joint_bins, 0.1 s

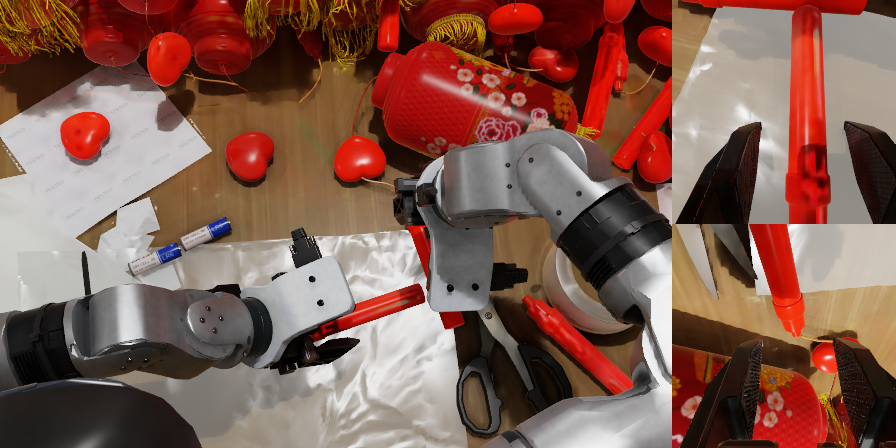R joints -65 -86 61 -3 -34 -52 44, 267 -215 63, 25 11 -96, 10 99 14, 39. L joints -66 22 -68 -14 -69 54 12, 194 -125 20, 11 -69 -72, -99 -17 1, 45. Camera 42 -97 751, 31 -5 -95, -18 -98 -1

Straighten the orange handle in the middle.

128 128 128 128 128 128 128 123 127 127 128 129 127 130 128 0
